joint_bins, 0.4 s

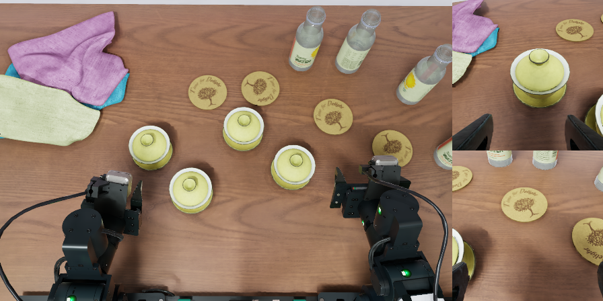R joints 7 34 10 -6 6 2, 259 -238 123, 87 0 -50, 1 -100 2, 91. L joints -2 17 10 -20 6 7, 232 228 133, 88 -13 -46, -17 -98 -6, 53. Camera 23 45 913, 34 -2 -94, 0 -100 2

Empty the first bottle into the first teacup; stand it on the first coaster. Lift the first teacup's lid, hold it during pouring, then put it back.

134 197 145 188 131 129 255 121 173 145 138 124 124 146
